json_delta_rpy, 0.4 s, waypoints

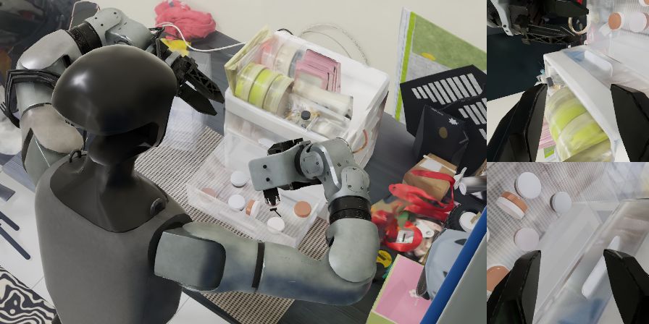R 279 -67 197, 11 63 -77, 48 64 59, 45. L 284 67 260, 10 -91 -41, 4 42 -91, 46. Camera -275 -425 1093, 47 37 -80, 61 -79 0

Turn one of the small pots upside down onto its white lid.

{"right": {"position": {"x": -23.3, "y": 3.7, "z": -27.2}, "rotation": {"roll": -24.8, "pitch": 17.8, "yaw": -24.9}, "grip": 0.56}, "left": {"position": {"x": 0.0, "y": 0.1, "z": 0.0}, "rotation": {"roll": -0.1, "pitch": 0.3, "yaw": 0.0}, "grip": 0.57}}
